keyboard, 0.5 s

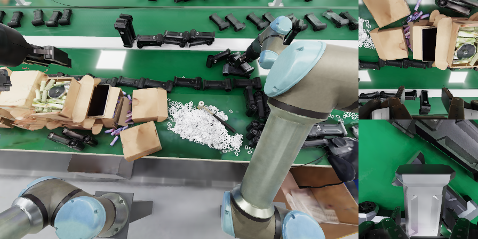R 325 736 697, -21 94 26, -86 -5 -51, 71. L -338 324 329, 2 86 51, -100 -1 6, 60. Camera 766, -3 90 43, 100 3 0

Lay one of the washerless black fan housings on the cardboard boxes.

R> r10 x60
